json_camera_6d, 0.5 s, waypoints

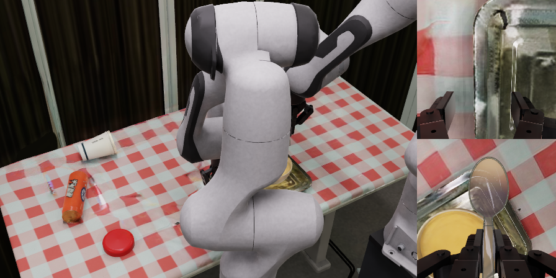R 222 -28 1487, 1 78 63, 100 2 -4, 9. L 44 136 1456, 1 78 63, 89 -30 35, 50. Camera 1059, 0 -78 -63
{"right": {"position": [0.222, -0.028, 1.487], "rotation": [0.044, -0.627, 0.778, 0.999, 0.022, -0.039], "gripper": 0.009}, "left": {"position": [0.044, 0.136, 1.456], "rotation": [-0.463, -0.554, 0.691, 0.886, -0.300, 0.353], "gripper": 0.050}}

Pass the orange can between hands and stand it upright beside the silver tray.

{"right": {"position": [0.223, -0.028, 1.486], "rotation": [0.043, -0.630, 0.775, 0.999, 0.026, -0.035], "gripper": 0.000}, "left": {"position": [0.020, 0.086, 1.404], "rotation": [-0.463, -0.557, 0.689, 0.886, -0.288, 0.363], "gripper": 0.060}}
